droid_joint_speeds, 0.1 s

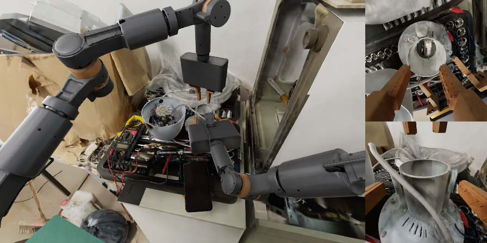R joints 11 119 117 68 5 -59 -30, 590 158 94, 86 48 -17, 49 -87 1, 71. L joints -32 92 11 -45 -111 94 -36, 629 178 150, 5 -1 -100, -18 -98 0, 29. Base. Head 24 44. Camera 140 23 506, 66 34 -67, 39 -92 -7

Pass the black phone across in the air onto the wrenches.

[0.03, -0.02, 0.01, 0.04, 0.00, -0.01, 0.01, 0.00, 0.00, 0.00, 0.00, 0.00, 0.00, 0.00, 0.00, 0.61, 0.000, 0.000, 0.00, 0.00, 0.00]
